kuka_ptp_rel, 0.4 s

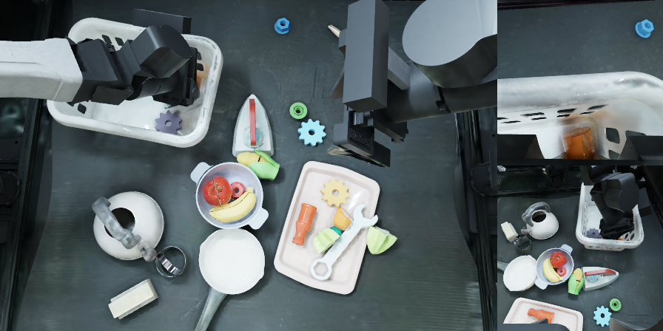R joints -1 77 85 -53 1 1, 36 -123 262, 9 70 -71, 99 -13 0, 73. L joints 20 100 57 -14 -16 -45, 180 107 27, 48 -35 -80, -33 -92 21, 26. Camera -118 -10 718, 21 0 -98, -2 -100 -1

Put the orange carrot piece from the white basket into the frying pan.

L: PTP_REL {A1 0.37, A2 -0.30, A3 -0.39, A4 0.42, A5 0.09, A6 -0.18}
L: GRIP(2.8)
